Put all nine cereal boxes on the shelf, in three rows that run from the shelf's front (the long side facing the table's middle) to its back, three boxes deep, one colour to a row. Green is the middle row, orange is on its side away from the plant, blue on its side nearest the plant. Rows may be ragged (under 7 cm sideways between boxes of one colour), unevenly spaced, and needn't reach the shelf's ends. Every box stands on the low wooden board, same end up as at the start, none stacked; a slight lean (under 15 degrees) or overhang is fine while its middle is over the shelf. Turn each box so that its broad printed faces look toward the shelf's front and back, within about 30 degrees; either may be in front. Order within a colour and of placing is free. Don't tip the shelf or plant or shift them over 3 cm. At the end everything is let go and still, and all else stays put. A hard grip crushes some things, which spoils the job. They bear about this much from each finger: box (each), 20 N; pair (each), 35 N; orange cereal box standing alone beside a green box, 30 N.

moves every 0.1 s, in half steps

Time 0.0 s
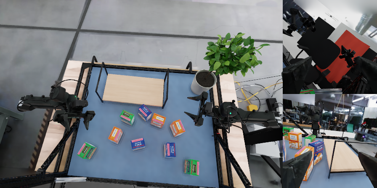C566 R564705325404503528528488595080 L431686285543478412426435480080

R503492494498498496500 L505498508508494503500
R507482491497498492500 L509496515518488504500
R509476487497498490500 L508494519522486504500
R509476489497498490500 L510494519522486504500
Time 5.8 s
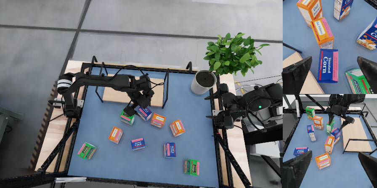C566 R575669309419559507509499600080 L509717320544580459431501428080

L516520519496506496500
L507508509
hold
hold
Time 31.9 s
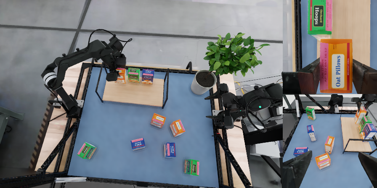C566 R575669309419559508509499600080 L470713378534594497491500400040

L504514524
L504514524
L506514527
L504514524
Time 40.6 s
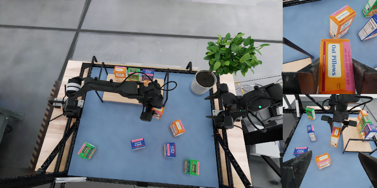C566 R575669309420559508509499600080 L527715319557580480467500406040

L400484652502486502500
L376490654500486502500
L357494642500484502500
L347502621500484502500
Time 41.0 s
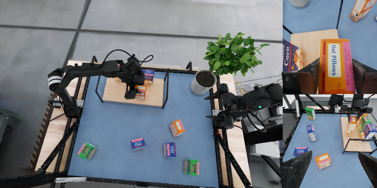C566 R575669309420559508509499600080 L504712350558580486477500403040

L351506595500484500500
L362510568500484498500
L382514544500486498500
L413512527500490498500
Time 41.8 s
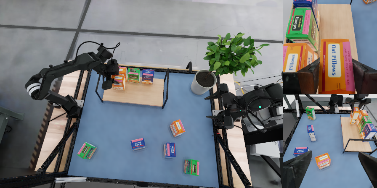C566 R575669309420559508509499600080 L470714366560579494490500401040

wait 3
L500512500
L500524502
L500518502
L502514500
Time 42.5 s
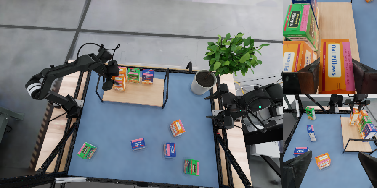C566 R575669309420559508509499600080 L470717366561579494490500401040

L500514500
L500516500
L500512500
L500508500
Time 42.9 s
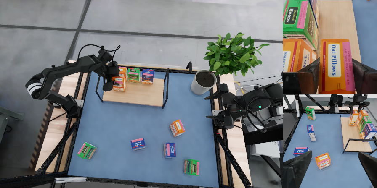C566 R575669309420559508509499600080 L470719366561579494490500401040

L500506500
L500504500500500500514
L500500500500500500514
L500488500500498500510
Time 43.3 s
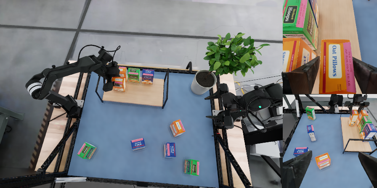C566 R575669309420559508509499600080 L470720366561579494490500401052

L500476500
L500474500
L500472500500500500508
L498472500500500500508
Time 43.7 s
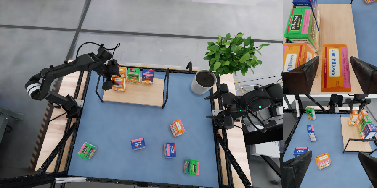C566 R575669309420559508509499600080 L470714366561579494490500400057

L498470500500500500505
L498470502
L500468502
L500474500
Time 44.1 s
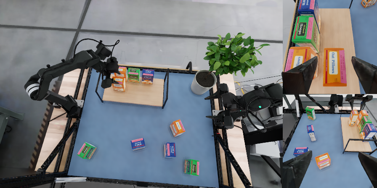C566 R575669309420559508509499600080 L470708366561579494490500400060

L500488498
L500496500
hold
hold
L502498496
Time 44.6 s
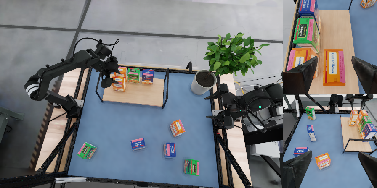C566 R575669309420559508509499600080 L470707366561579494490501401060

L506492482500504500500
L509484461502506500500
L513474439504510500500
L513468423504512498500
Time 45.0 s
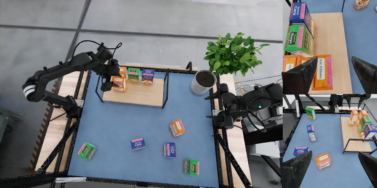C566 R575669309420559508509499600080 L472703357561579492484502401060

L510462407504514496500
L505458396504516496500
L494458387503518494500
L482454382501518492500
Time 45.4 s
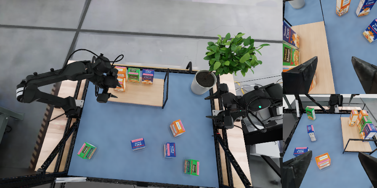C566 R575669309420559508509499600080 L473696339562578488474505403060

L470452381501518490500
L458452386499518490500
L447454393497520490500
L440458404495520490500
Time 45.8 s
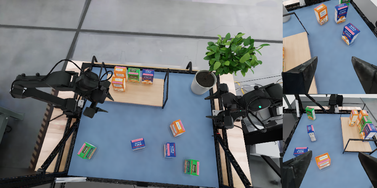C566 R575669309420559508509499600080 L464686313565573477460507408060

L435460418493518489500
L432462432491518489500
L433466444489516489500
L438470454489514491500
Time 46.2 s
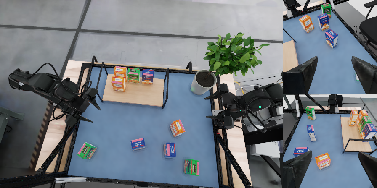C566 R575669309420559508509499600080 L450678300567566465450505414060

L445476465491514493500
L456482478492510495500
L467486487492508497500
L481494492496506498500
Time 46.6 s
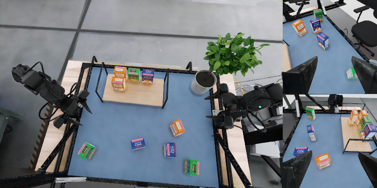C566 R575669309420559508509499600080 L442675296566562457444502417060

L492498497
hold
hold
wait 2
R498502498500498498500
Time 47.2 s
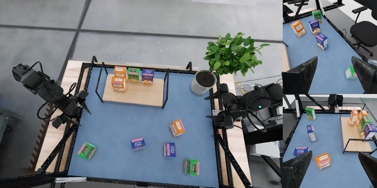C566 R575669309420559508509499600080 L442675295566561456443502418060

R493506493505492494500
R485510485509486491500
R476516474513478487500
R469522467516472483500
